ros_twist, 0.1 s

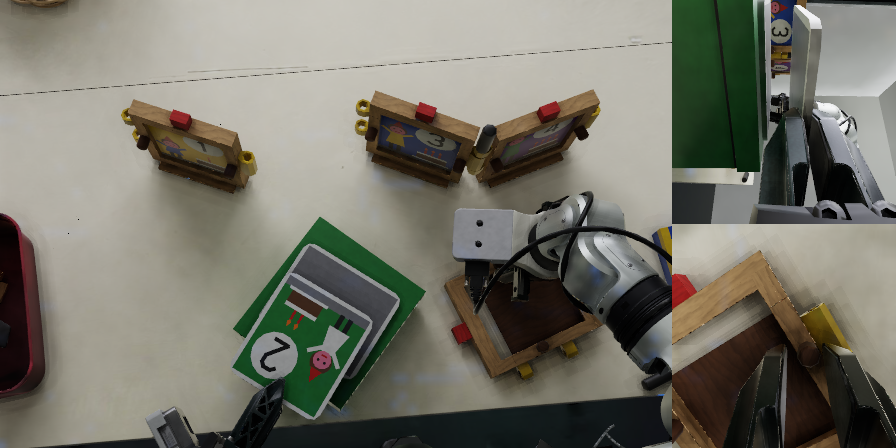R 297 -172 30, 7 28 -96, 99 -15 3, 20. L 172 65 99, 83 -56 1, -1 0 100, 4. Camera 85 14 946, 28 -2 -96, -6 -100 0

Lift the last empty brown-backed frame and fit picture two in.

right_twist: {linear: {x: 0.015, y: 0.001, z: 0.024}, angular: {x: 0.01, y: -0.04, z: 0.01}}
right_gripper: {position: 0.000}
left_twist: {linear: {x: 0.000, y: 0.000, z: 0.000}, angular: {x: 0.00, y: 0.00, z: 0.00}}
left_gripper: {position: 0.000}
